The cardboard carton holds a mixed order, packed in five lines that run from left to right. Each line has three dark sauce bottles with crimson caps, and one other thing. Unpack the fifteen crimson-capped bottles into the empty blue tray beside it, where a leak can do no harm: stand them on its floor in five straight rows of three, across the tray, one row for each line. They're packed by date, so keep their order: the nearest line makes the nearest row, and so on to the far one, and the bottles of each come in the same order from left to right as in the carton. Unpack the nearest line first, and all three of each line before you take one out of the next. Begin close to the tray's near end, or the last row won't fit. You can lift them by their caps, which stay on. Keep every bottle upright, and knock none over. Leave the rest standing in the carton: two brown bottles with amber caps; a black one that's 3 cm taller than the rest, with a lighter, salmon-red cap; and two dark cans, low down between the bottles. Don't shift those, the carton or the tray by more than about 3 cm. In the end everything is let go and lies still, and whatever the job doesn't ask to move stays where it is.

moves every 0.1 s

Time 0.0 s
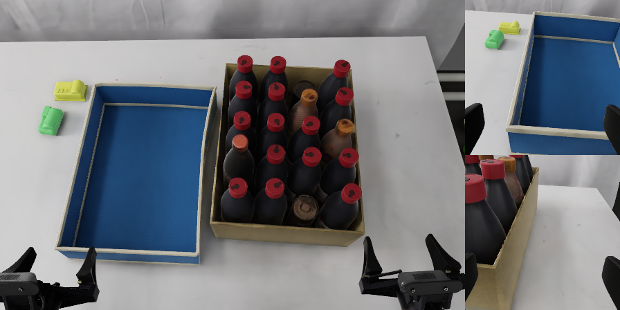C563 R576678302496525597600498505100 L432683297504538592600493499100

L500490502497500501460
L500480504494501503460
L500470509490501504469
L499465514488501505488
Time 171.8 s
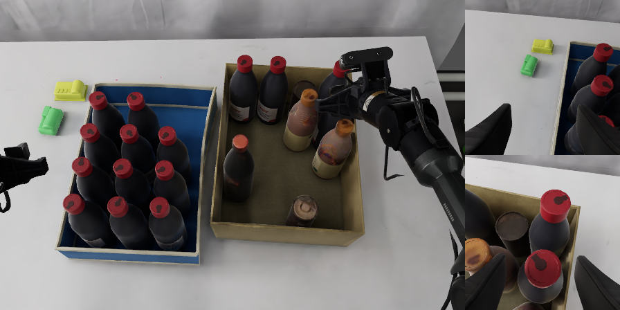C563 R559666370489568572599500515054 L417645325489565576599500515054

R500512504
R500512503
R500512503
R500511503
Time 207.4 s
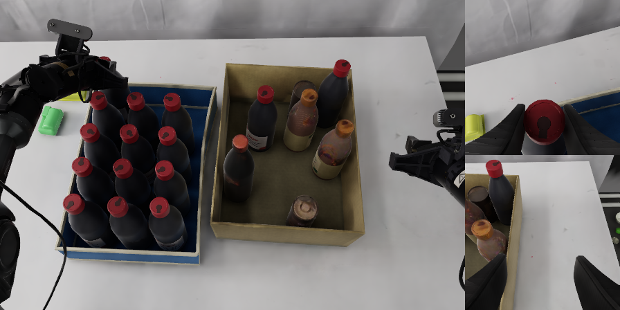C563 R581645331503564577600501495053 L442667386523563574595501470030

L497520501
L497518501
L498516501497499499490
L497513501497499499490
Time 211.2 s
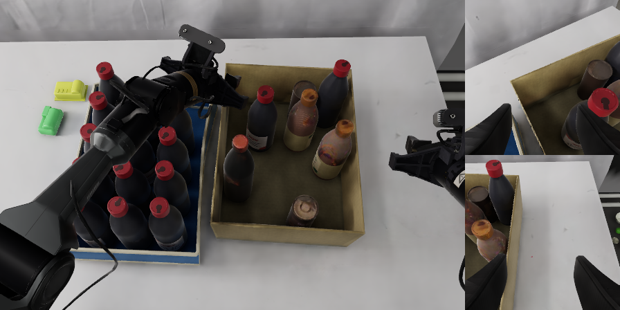C563 R581645331503564577600501495053 L502657373543559568585499447053

L525522490495504505500
L522523491495504505500
L520524491494504505500
L520524492494504505500
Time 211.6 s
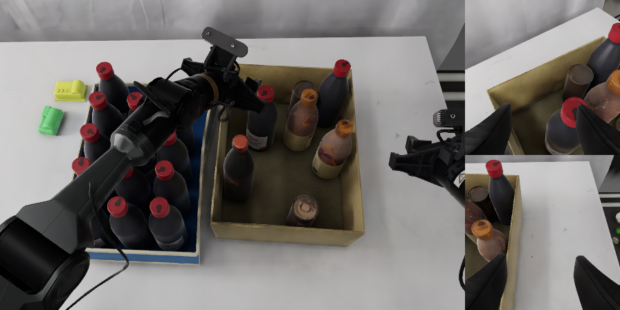C563 R581645331503564577600501495053 L511658372546559566582499443053

L515524492494503506500
L513524492495502506500
L511524493495502506500
L509524495495502506500
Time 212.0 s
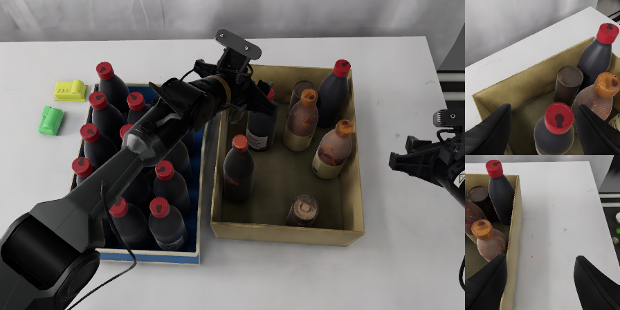C563 R581645331503564577600501495053 L516658371548559565581499441053

L508523495495502505500
L507524494495502505500
L508523494495502505500
L508523494495502505500
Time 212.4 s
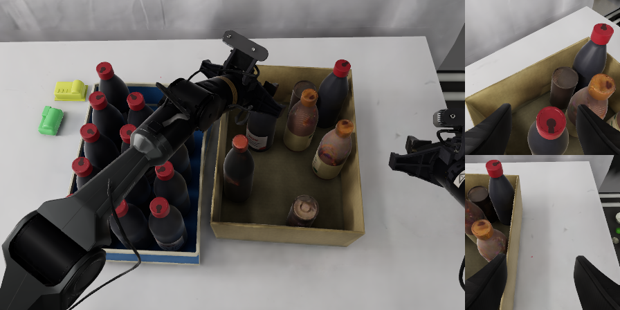C563 R581645331503564577600501495053 L518659371549559564580499440053

L505522494495501505500
L502522495495500506500
L500522495495500506500
L499522496495501506500
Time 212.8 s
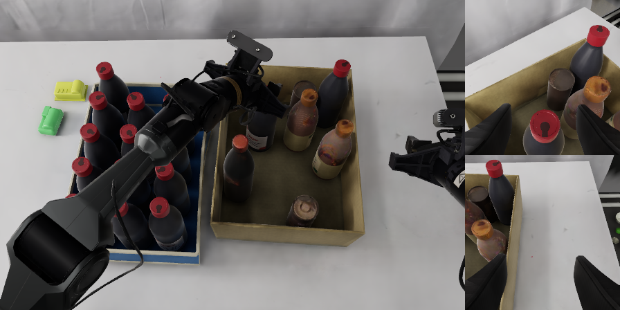C563 R581645331503564577600501495053 L520659371549559564580499440053

L498523496495501506500
L498522495495501506500
L499519496496500505500
L499513497497500503500
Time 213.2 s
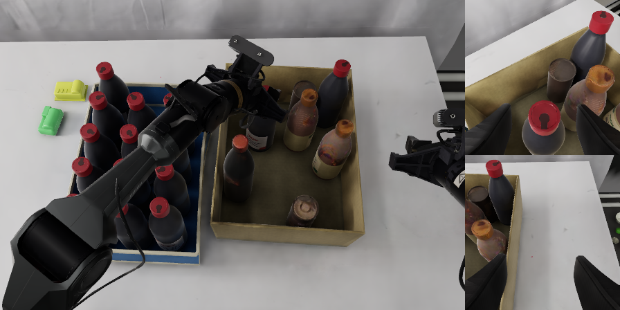C563 R581645331503564577600501495053 L520663370547563562580500439053

L499508498
L499504499
hold
hold
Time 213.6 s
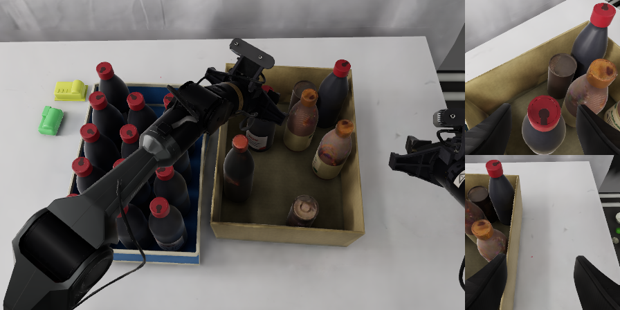C563 R581645331503564577600501495053 L519664369546564561580500439053

hold
L502505502
L503509504
L504511505
L504507505
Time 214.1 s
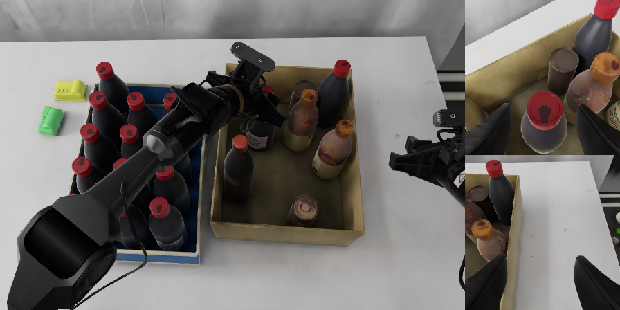C563 R581645331503564577600501495053 L520668370545566560580500440053

L504503505
L505501506502500498500
L505502506503500498500
L506502506503500498500
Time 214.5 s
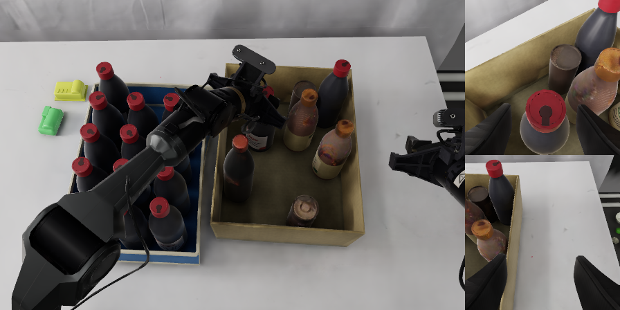C563 R581645331503564577600501495053 L520671371545566560580500440053

L506501506503500498500
L505500505
L504498504
L503495503
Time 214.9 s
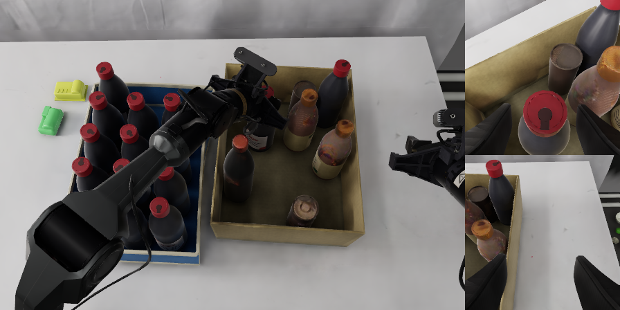C563 R581645331503564577600501495053 L521673371545566560580500440053

L503493503
L503494503
L503493503
L502494502
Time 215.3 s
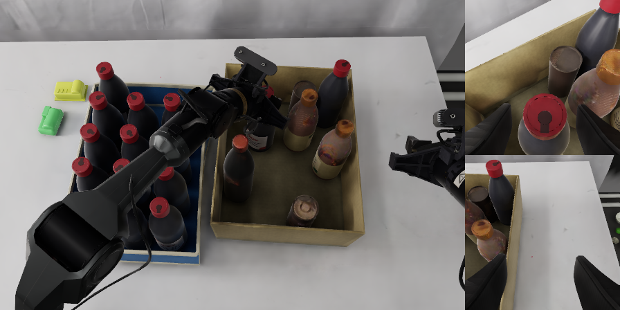C563 R581645331503564577600501495053 L521672372546565560580500440053

L502496502
L501497501
L500497501
hold
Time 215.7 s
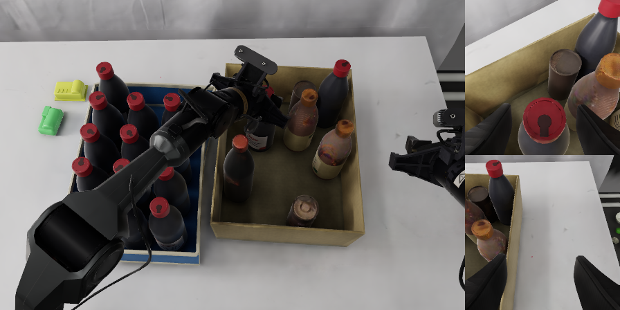C563 R581645331503564577600501495053 L521671372546564561580500440053

hold
hold
hold
hold
L500500500500501500460
